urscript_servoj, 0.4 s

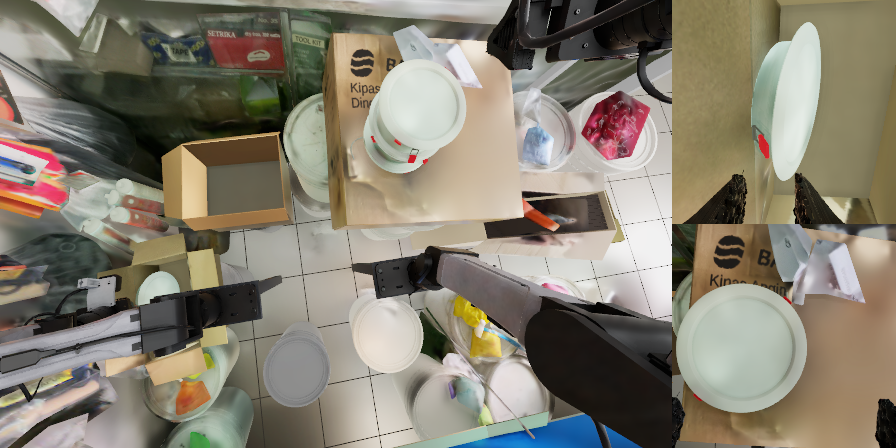R joints -15 75 102 -85 -5 -13, 267 -281 342, 54 -4 -84, -1 -100 4, 94. L joints 91 137 43 15 7 88, 17 528 -182, 14 18 -97, 6 -98 -17, 26. Camera 57 -4 568, 14 -10 -98, -15 -99 8
servoj([-0.2546, 1.3063, 1.7880, -1.4837, -0.0864, -0.2299]) # right
rq_move(0) # right
servoj([1.5963, 2.3995, 0.7559, 0.2561, 0.1287, 1.5337]) # left
rq_move(185) # left

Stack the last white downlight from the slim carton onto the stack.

servoj([1.5839, 2.4950, 0.8226, 0.2389, 0.1351, 1.5308]) # left
rq_move(183) # left
